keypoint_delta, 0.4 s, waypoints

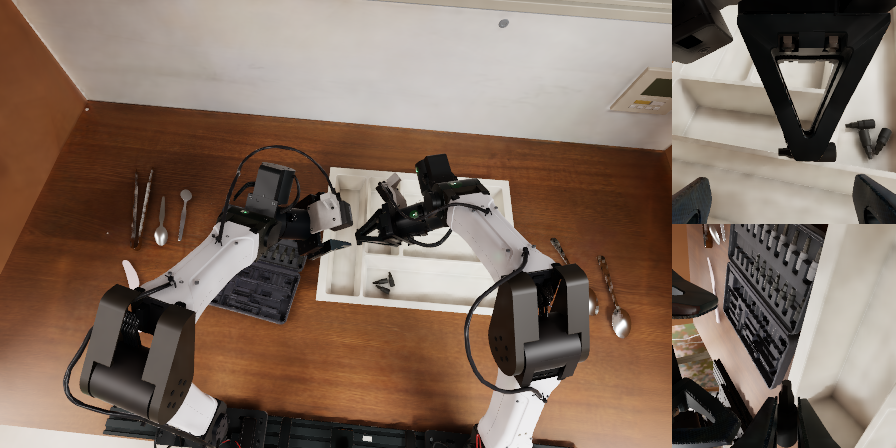R 66 720 313, -82 58 -4, 57 81 13, 11. L 24 699 319, 80 57 19, 15 12 -98, 68. Camera 845, 2 90 43, 100 -2 0

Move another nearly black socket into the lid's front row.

R495491498503501501495491501 L503498491503496490504498500
